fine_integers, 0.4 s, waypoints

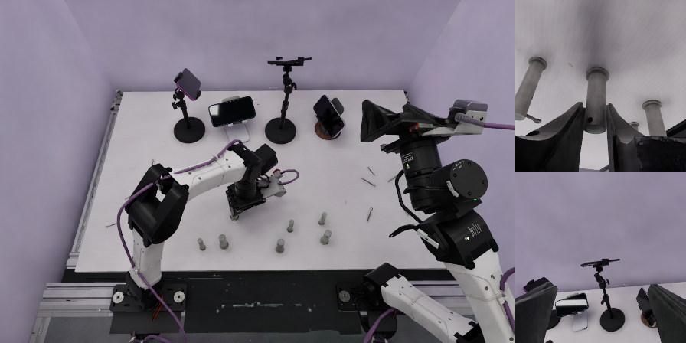R 240 -234 495, 96 10 28, 19 -93 -30, 87. L 241 76 51, 0 0 -100, -93 -36 0, 19. Camera -183 13 960, 52 0 -85, 0 -100 0
23975,-23414,49546,-16998,1823,-22200,8653,24066,7568,5080,-25891,17763,-62,1942

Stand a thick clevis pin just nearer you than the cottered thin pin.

23973,-23412,49546,-16984,1823,-22200,8660,24212,7686,5077,-25977,17585,-46,4328
